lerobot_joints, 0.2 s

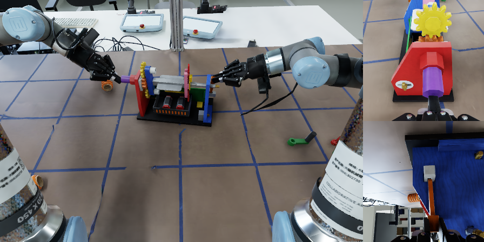R joints 75 -67 115 -129 -26 79, 584 -139 142, 16 89 -42, -98 18 1, 14. L joints -75 -116 -94 -87 48 -233, 589 214 145, -14 -73 -67, -98 19 0, 0. Camera -16 -11 612, 65 0 -76, -2 -100 -2
{"right_j1.pos": 75.2, "right_j2.pos": -67.1, "right_j3.pos": 115.3, "right_j4.pos": -128.6, "right_j5.pos": -26.0, "right_j6.pos": 79.0, "right_grip.pos": 16, "left_j1.pos": -74.6, "left_j2.pos": -115.9, "left_j3.pos": -94.1, "left_j4.pos": -86.5, "left_j5.pos": 48.2, "left_j6.pos": -232.9, "left_grip.pos": 0}

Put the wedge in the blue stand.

{"right_j1.pos": 75.4, "right_j2.pos": -65.1, "right_j3.pos": 115.8, "right_j4.pos": -131.4, "right_j5.pos": -26.1, "right_j6.pos": 79.2, "right_grip.pos": 0, "left_j1.pos": -74.6, "left_j2.pos": -115.9, "left_j3.pos": -94.1, "left_j4.pos": -86.5, "left_j5.pos": 48.2, "left_j6.pos": -232.9, "left_grip.pos": 0}
